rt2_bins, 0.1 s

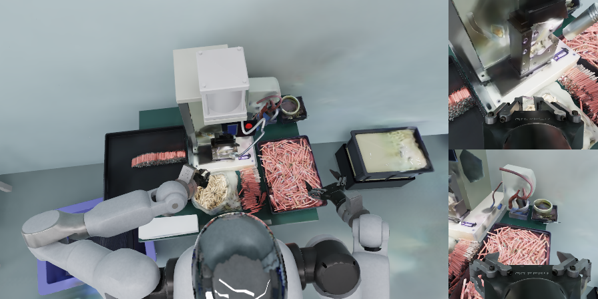R 308 -347 185, 80 20 -56, 26 -97 3, 102. L 389 56 124, 50 -37 -78, -57 -82 1, 20. Camera -6 12 1288, 38 -3 -92, -11 -99 -2

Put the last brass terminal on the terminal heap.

0 128 128 128 128 128 128 0 116 124 127 129 127 114 255
